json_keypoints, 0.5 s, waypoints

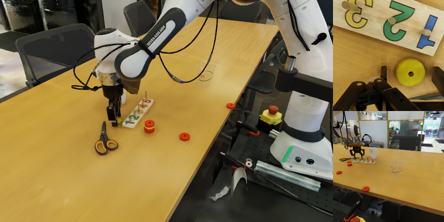R 621 227 12, 0 0 -100, -50 87 0, 64. Camera 29 830 587, 43 -72 -54, -86 -52 0
{"arm": {"points": [620.6, 226.4, 132.2, 641.9, 190.5, 12.2, 600.2, 263.1, 12.2]}}

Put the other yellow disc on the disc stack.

{"arm": {"points": [620.8, 226.4, 133.1, 632.9, 206.8, 13.1, 610.0, 246.7, 13.2]}}
